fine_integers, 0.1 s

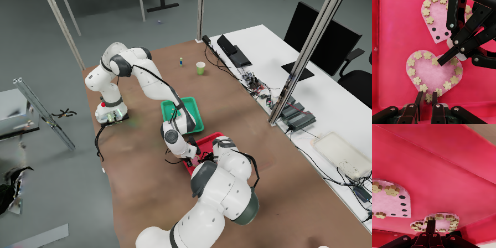R 370 -85 23, -42 57 -70, -80 -60 -1, 0. L 307 -57 23, 28 1 -96, 2 -100 0, 16. Camera 48 -609 1196, 24 56 -79, 92 -40 0
36986,-8467,2327,-23377,11701,9707,0,30709,-5681,2321,-31039,-372,-4428,1595

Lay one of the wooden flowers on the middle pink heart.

36930,-8579,1834,-23415,11730,9711,46,30565,-5592,2832,-31041,-131,-4326,2645
